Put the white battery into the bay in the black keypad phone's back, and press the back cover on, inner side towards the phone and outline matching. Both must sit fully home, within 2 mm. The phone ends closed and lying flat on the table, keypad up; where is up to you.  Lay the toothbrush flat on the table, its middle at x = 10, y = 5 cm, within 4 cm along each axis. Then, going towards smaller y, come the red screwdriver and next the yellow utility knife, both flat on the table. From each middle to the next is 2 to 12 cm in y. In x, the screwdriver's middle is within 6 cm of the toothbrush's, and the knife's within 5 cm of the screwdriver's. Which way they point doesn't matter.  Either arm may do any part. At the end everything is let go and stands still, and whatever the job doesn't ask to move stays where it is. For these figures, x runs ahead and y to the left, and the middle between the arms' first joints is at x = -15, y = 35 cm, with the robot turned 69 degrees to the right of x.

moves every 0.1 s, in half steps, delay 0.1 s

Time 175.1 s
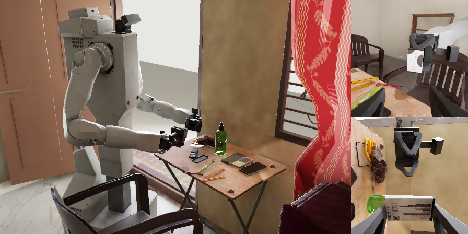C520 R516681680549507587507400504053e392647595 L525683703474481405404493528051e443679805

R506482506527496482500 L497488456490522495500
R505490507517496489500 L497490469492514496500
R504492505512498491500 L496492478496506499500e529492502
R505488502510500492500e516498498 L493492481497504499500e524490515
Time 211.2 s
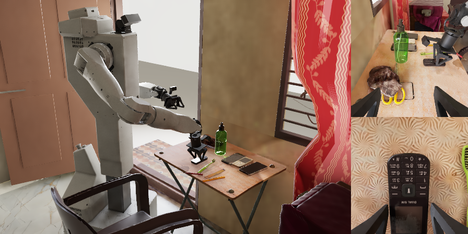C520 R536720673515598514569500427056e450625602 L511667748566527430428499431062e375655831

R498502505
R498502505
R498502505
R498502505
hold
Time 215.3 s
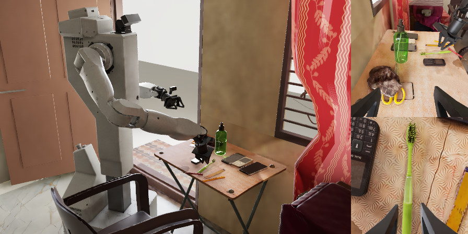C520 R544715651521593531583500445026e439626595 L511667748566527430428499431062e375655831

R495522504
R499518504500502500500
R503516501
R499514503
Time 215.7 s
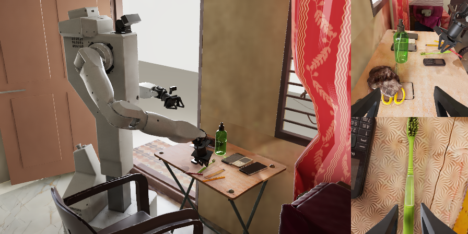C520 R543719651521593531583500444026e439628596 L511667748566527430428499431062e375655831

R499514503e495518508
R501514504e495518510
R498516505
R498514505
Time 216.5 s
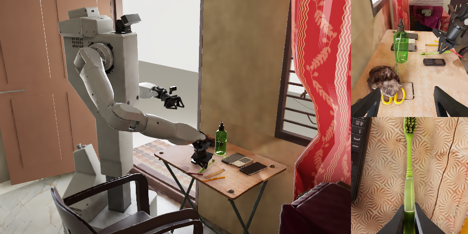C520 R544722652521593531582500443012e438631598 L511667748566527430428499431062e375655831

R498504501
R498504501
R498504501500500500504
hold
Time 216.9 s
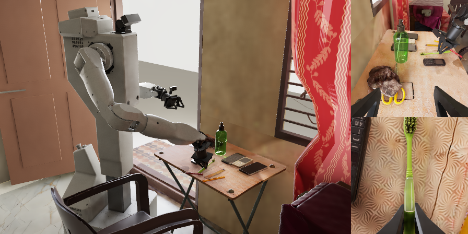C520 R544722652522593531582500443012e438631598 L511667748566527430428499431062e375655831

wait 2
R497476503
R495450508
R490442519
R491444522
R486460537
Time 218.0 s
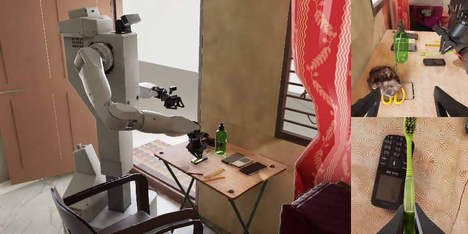C520 R535713664521593530582500443012e435630595 L511667748566527430428499431062e375655831

R464496566
R468494569
R466492572503496501500e508508510
R465494572e510504509
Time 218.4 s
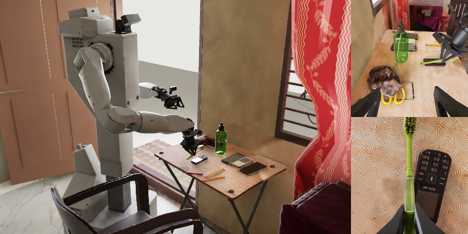C520 R528714677521593530582500443012e433635597 L511667748566527430428499431062e375655831

R467492567
R473486567
R470490570
R461498574503496501500e510512516
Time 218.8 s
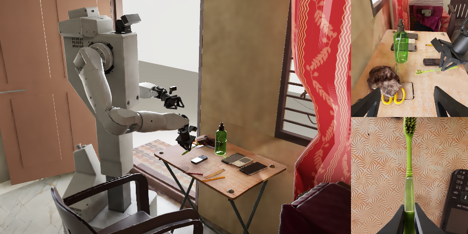C520 R522713689521593530583499444012e434637600 L511667748566527430428499431062e375655831

R460498572e516508515
R465492568
R479484565
R473492565
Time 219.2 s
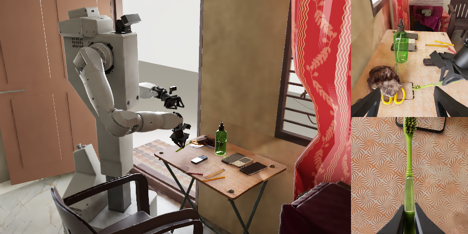C520 R513714702520593530583500444012e435640603 L511667748566527430428499431062e375655831

R475496560502496499500
R489494540
R492506526
R494516519e516498509
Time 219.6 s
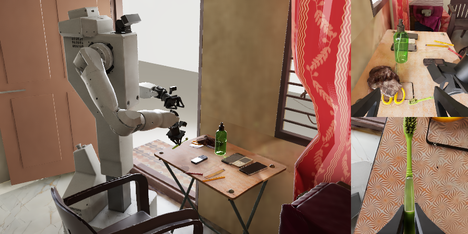C520 R508715712520593531584500446012e439641606 L511667748566527430428499431062e375655831

R492520518e516496509
R495514517
R511500513
R511498507
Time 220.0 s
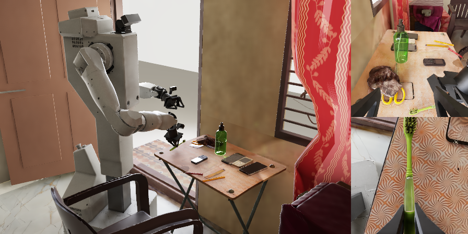C520 R504720715518593531584502446012e440642608 L511667748566527430428499431062e375655831

R508502504
R507508502
R507510502
R503508503e511494502
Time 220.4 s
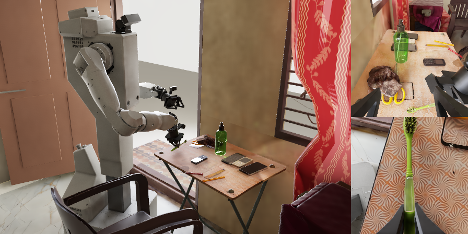C520 R506720715520593531584500446012e441642609 L511667748566527430428499431062e375655831

R503506503e511494502
R505500502500498500520
R508498499499498498520
R504498501500500500513
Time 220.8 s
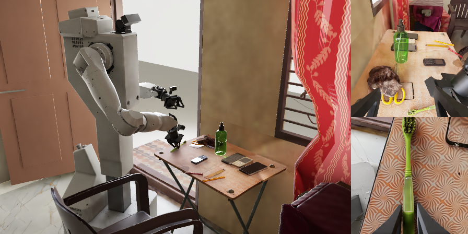C520 R506722715520593531584500446024e441642609 L511667748566527430428499431062e375655831

hold
R503496501
R505496502
R504496501
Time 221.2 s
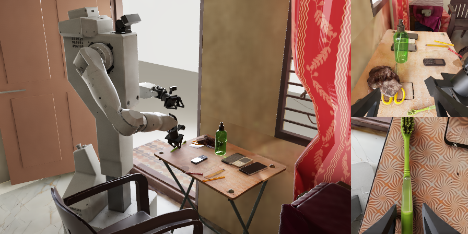C520 R506722716520593531584500446030e441642609 L511667748566527430428499431062e375655831

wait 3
R503474497499502498500
R504448492499506498500
R507442483501510497493
R508456469501514497493
R506480453499520498500
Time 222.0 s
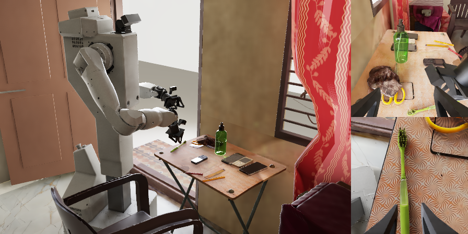C520 R508712715523592531582499442025e440641607 L511667748566527430428499431062e375655831

R505492443500522500500e473484467
R505502437500526500500e473480465
R517498430501526497500
R526496425501528496500
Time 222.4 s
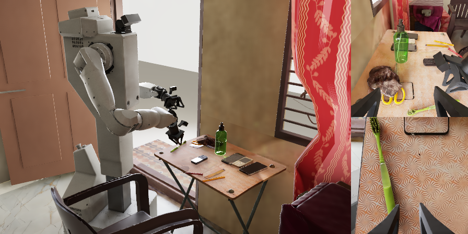C520 R509711705527592527571500430023e435639602 L511667748566527430428499431062e375655831

R520500425501530496500
R506510430499528498500e470484470
R501514434502528499500e476478470
R515502429501528497500
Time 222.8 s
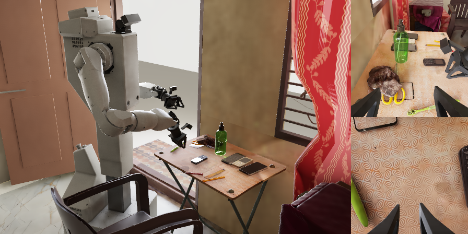C520 R513711691535591522556499417023e428637597 L511667748566527430428499431062e375655831

R532490423500528494500
R522498426499528496500
R510508428500528500500
R506512430502528499500e476486481
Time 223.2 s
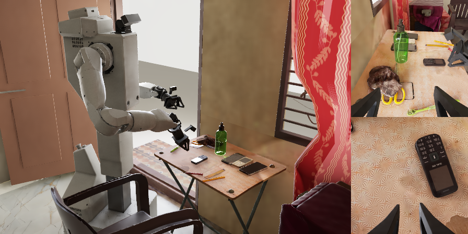C520 R519709678542589515539497408023e424635593 L511667748566527430428499431062e375655831

R510508428501530497500e481484482
R519502423499530496500
R521498424499528496500
R520500425499528498500
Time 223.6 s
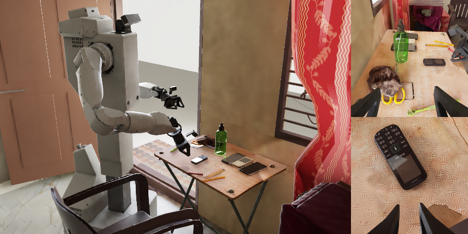C520 R522710665546589508520499402023e420633590 L511667748566527430428499431062e375655831

R512508428502528499500
R510510428501528497500
R512506428499530498500
R512504428499530498500
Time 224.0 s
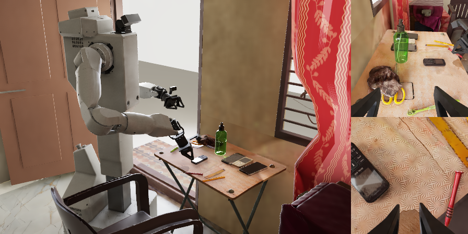C520 R526709652548588500500500400023e417632589 L511667748566527430428499431062e375655831

R511504436499526498500
R505506456500516500500
R503510463500510500500
R505510466500508500500
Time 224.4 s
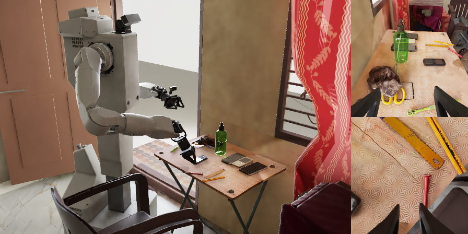C520 R529710641549587492485500401023e416632588 L511667748566527430428499431062e375655831

R503510467500508500500
R502508470500508500500
R500508477
R498512484
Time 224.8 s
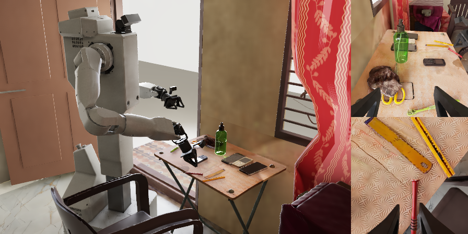C520 R531711636549587490481500402023e415632588 L511667748566527430428499431062e375655831

R497516492
R496518495
R495518498
R496514501
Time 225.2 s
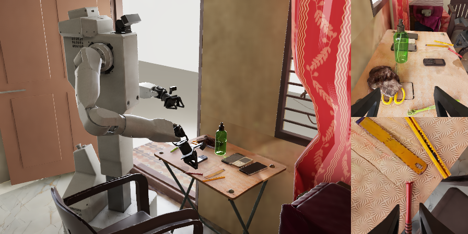C520 R531713634549587490479500402023e415633588 L511667748566527430428499431062e375655831

R497510503
R497508503
R496504501
R496504499
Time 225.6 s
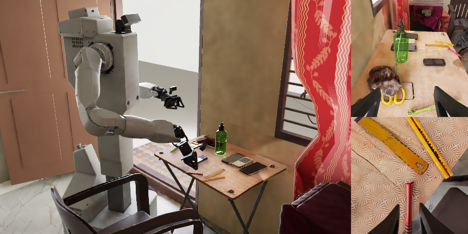C520 R531714634549587490480500402023e415633589 L511667748566527430428499431062e375655831

R496506499
R496506499
R496504499
hold
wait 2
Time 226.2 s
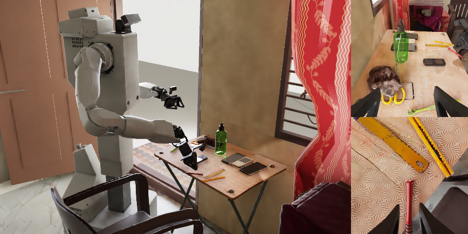C520 R531714635549587490480500402023e415633589 L511667748566527430428499431062e375655831

R504512501
R506524500
R504524501
R502520506
R504516505
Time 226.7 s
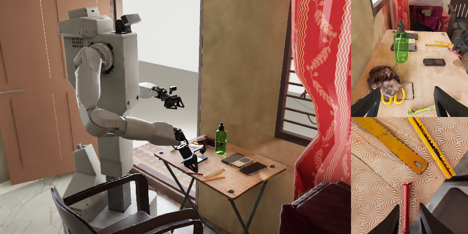C520 R531718634548587490479500402023e416634590 L511667748566527430428499431062e375655831

R505516502
R501512502
R501512502
R501512502
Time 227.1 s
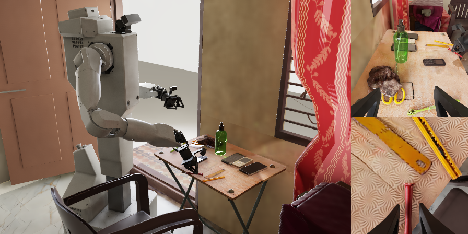C520 R532721634549587490479500402023e416636591 L511667748566527430428499431062e375655831

R501512502
R499510503
R501506502499500498483
R501504502500500500483
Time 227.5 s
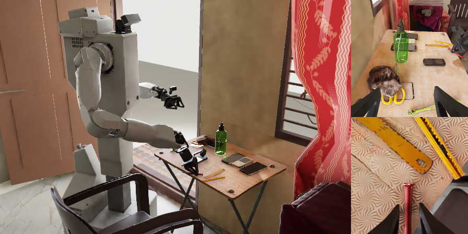C520 R532722634549586490480500402018e416636591 L511667748566527430428499431062e375655831

R498504501500500500494
hold
R498504501
R498504501
R498504501
R498504501
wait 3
R498504501
hold
R498504501
R498478505501496502500
R496454508501494502500
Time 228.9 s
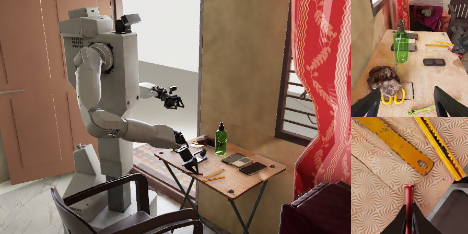C520 R532722634550586490480500402007e416636591 L511667748566527430428499431062e375655831

R498444518500488500500
R506444521499484496500
R505458537499478496500
R499472551501472497500
